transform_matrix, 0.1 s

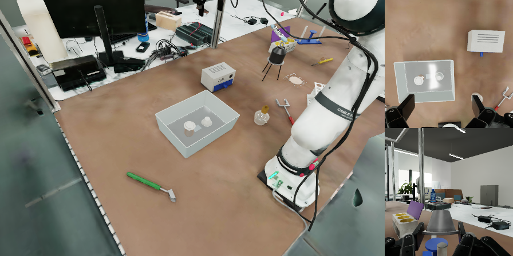R 571 -847 164, 67 73 13, 74 -68 1, 56. L 541 537 486, -3 -4 -100, -3 -100 5, 89. Camera -57 1133 788, 48 -45 -76, -62 -78 7
right matrix: -0.093 0.737 0.670 0.571 -0.088 -0.676 0.731 -0.847 0.992 0.009 0.128 0.164; gripper: 0.056
left matrix: 0.999 -0.029 -0.034 0.541 -0.030 -0.999 -0.045 0.537 -0.033 0.046 -0.998 0.486; gripper: 0.089

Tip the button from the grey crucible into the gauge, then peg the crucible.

right matrix: -0.088 0.751 0.655 0.572 -0.087 -0.661 0.746 -0.848 0.992 0.009 0.124 0.156; gripper: 0.016
